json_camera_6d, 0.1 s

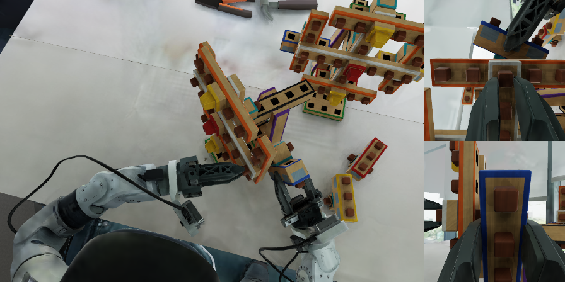R 127 53 525, -41 -89 -21, 88 -44 15, 31. L 42 51 516, 99 -11 3, 2 37 93, 13. Camera 687, 0 -38 -92
{"right": {"position": [0.127, 0.053, 0.525], "rotation": [0.231, 0.125, -0.965, 0.882, -0.444, 0.154], "gripper": 0.031}, "left": {"position": [0.042, 0.051, 0.516], "rotation": [0.113, 0.923, -0.369, 0.017, 0.370, 0.929], "gripper": 0.013}}

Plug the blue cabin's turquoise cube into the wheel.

{"right": {"position": [0.123, 0.055, 0.524], "rotation": [0.229, 0.122, -0.966, 0.882, -0.445, 0.153], "gripper": 0.000}, "left": {"position": [0.042, 0.051, 0.516], "rotation": [0.112, 0.922, -0.369, 0.017, 0.370, 0.929], "gripper": 0.000}}
